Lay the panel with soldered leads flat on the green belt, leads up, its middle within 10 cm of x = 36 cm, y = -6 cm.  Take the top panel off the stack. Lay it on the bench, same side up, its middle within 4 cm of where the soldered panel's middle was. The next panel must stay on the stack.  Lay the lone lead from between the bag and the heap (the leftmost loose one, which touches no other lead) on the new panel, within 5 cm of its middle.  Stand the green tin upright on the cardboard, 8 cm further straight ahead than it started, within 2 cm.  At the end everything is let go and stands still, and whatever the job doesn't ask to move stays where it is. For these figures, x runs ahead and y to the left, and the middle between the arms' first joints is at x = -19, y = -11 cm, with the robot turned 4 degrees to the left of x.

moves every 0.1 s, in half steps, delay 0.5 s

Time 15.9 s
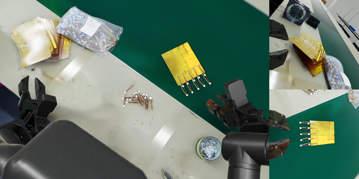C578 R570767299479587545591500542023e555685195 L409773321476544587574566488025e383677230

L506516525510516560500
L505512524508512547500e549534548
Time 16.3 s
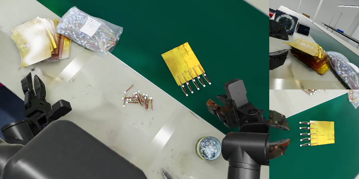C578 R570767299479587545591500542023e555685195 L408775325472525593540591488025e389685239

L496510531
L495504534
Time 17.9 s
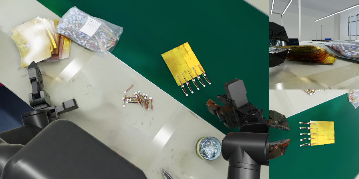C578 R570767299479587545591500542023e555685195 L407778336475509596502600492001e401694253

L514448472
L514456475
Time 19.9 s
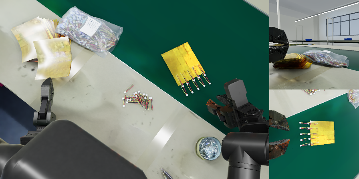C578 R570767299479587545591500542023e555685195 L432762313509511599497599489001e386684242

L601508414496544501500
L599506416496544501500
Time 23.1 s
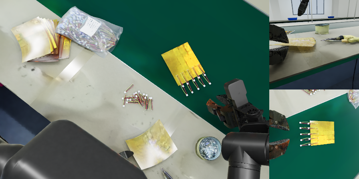C578 R570767299479587545591500542023e555685195 L498788253582543536460590483009e401694253

L485444526452470506500
L495456554454458499500
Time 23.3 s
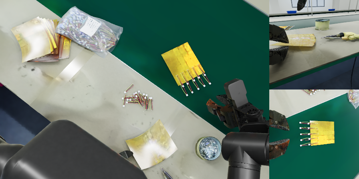C578 R570767299479587545591500542023e555685195 L497787252582545536459590482009e398693254

L498476564457448492500
L496492578460444493500
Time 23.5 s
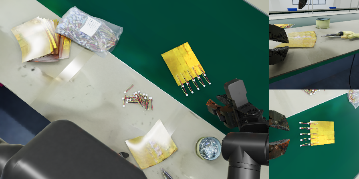C578 R570767299479587545591500542023e555685195 L494785251580549536458587475009e394691255

L496498588460444493500
L498498591460444493500
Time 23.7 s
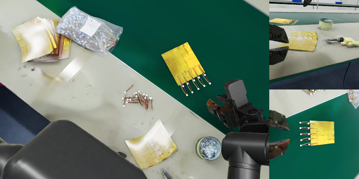C578 R570767299479587545591500542023e555685195 L492780253574557535459580456009e389689256

L497500592461444492500
L496500591461444492500
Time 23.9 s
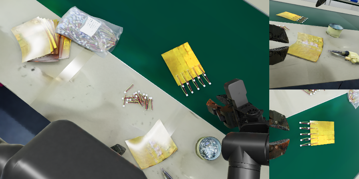C578 R570767299479587545591500542023e555685195 L492778259569562538471572437009e386687256

L494500592461444494500
L495500594461444494500
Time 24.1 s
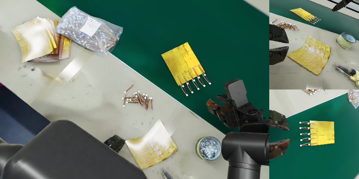C578 R570767299479587545591500542023e555685195 L492778268562567541487561422009e385686254

L498500594460444493500
L496500591462446493500
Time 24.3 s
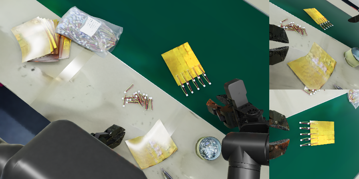C578 R570767299479587545591500542023e555685195 L492778276555571543505548413009e386686252

L498496591465446494500
L497496570474460495500
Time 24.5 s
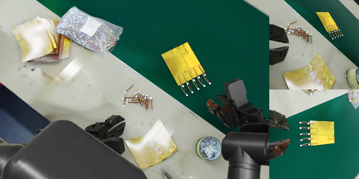C578 R570767299479587545591500542023e555685195 L491779285548577542524534409009e388687248

L500496553485474496500e530516527
L498502524492488499500e504508529
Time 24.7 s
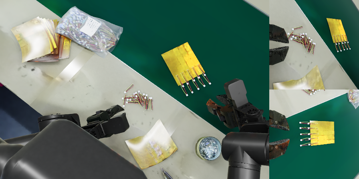C578 R570767299479587545591500542023e555685195 L491780293542583538542519411009e394690245

L496500515
hold
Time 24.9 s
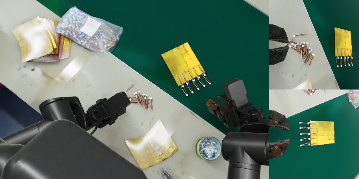C578 R570767299479587545591500542023e555685195 L491780301537587534559506419009e401692243

hold
hold
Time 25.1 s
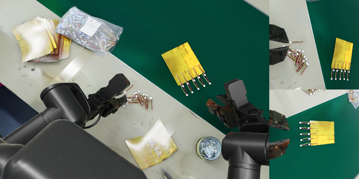C578 R570767299479587545591500542023e555685195 L491779306535588531567500426009e405694245

hold
hold
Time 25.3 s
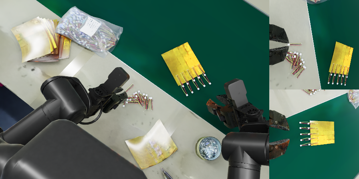C578 R570767299479587545591500542023e555685195 L491779308535588532568500427009e406694246

hold
hold
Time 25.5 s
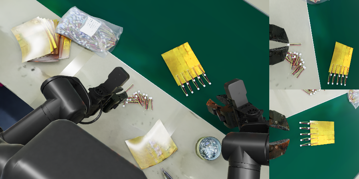C578 R570767299479587545591500542023e555685195 L491779308535588531568500426009e407695247

L508518507493500508509
L515534516488500514509
L526532528490498513507
L522530526491498512500e544512562
L515524514495500506500e514504552
L504518515
L501514502
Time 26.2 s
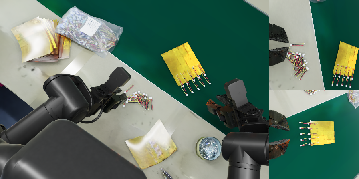C578 R570767299479587545591500542023e555685195 L491783308529592527567500426016e411696250

L502508499
L503506500e486498521
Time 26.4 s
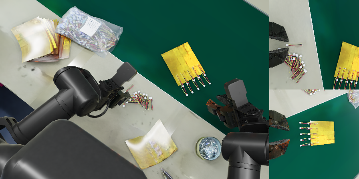C578 R570767299479587545591500542023e555685195 L493786309526593524568500427017e415697254

L503506500e484498525
L498504507
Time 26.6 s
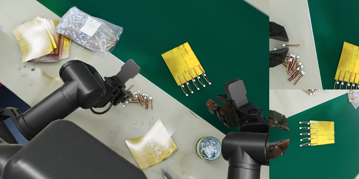C578 R570767299479587545591500542023e555685195 L494789311524594523568500427018e416698259

hold
hold
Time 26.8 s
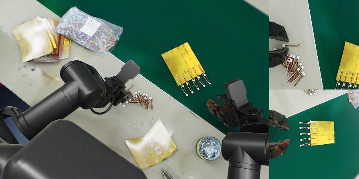C578 R570767299479587545591500542023e555685195 L494790311524594523568500427018e416698260

hold
hold
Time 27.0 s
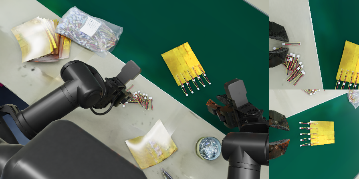C578 R570767299479587545591500542023e555685195 L494790311525594523568500427018e415698261

hold
hold
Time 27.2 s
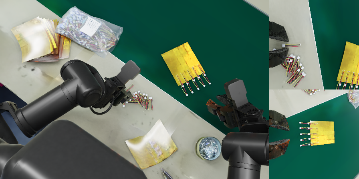C578 R570767299479587545591500542023e555685195 L494790311524594523568500426018e415697263

hold
L500502500500500500488
L500504500500500500488
L500504500500500500491
Le492498509
Le492498509
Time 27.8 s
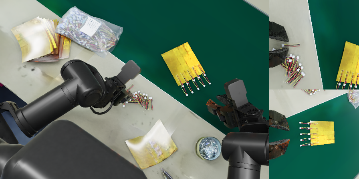C578 R570767299479587545591500542023e555685195 L494790311524594523568500426018e415697263

hold
hold
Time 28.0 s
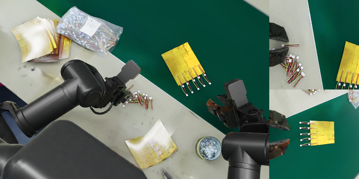C578 R570767299479587545591500542023e555685195 L494791311524594523568500426007e415697263

hold
hold
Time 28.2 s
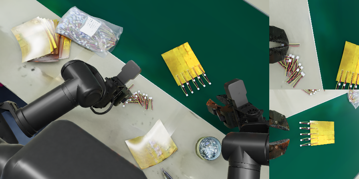C578 R570767299479587545591500542023e555685195 L494791311525594523568500427005e414697263

hold
hold
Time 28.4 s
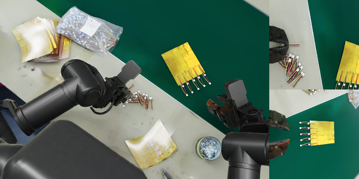C578 R570767299479587545591500542023e555685195 L494791311525594523568500426005e414697264

hold
hold
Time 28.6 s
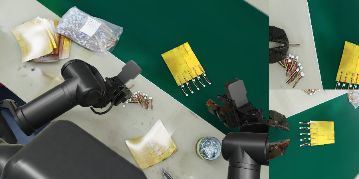C578 R570767299479587545591500542023e555685195 L494791311525594523568500426005e414697264

L499504498
L499504498
L499504498e492498509
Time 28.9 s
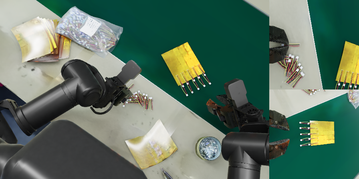C578 R570767299479587545591500542023e555685195 L494791311525594523568500426005e414697264

L498504497e492498509
L496504498
L498502497
L498502497
L498504497
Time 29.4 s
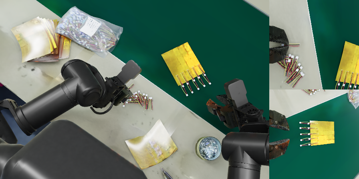C578 R570767299479587545591500542023e555685195 L495791311525594523568500427005e414697265

L498504497
L498502497
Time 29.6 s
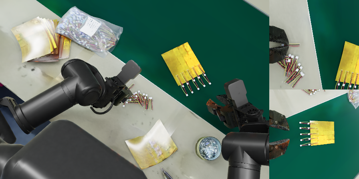C578 R570767299479587545591500542023e555685195 L495791311525594523568500427005e413697265

L498502497
L498504497
L498504497
L498502497
L498478497
L498454497
L527444462502508496500
L548446424502518496500e496500488
L560470383498526497500e501500492
L563486380500528497500
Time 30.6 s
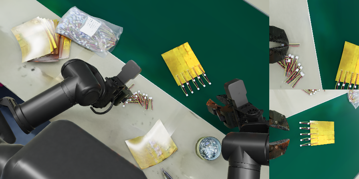C578 R570767299479587545591500542023e555685195 L493790310523595523567501426005e413697265

L566494378500530497500
L571492374498530497500
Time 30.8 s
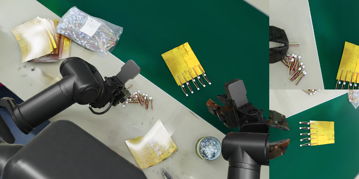C578 R570767299479587545591500542023e555685195 L494784309524594524566502425005e412697264

L566494381499528498500
L564494382500528497500e542504506
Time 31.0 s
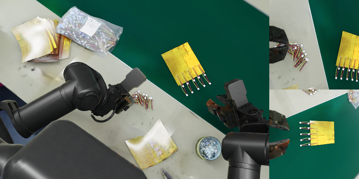C578 R570767299479587545591500542023e555685195 L499781297526594520560501420005e413697262

L550510410500522497500e533502518
L537524442502514499500
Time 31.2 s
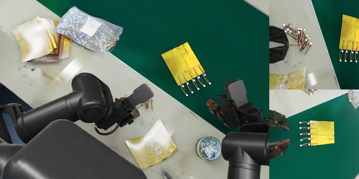C578 R570767299479587545591500542023e555685195 L505782285528594517551501414005e415697261

L521526474502506499500
L513520488
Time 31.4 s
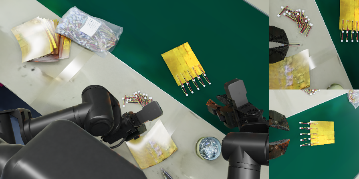C578 R570767299479587545591500542023e555685195 L511781273530594514542500409005e418698260

L505518504
L504516502e505500526
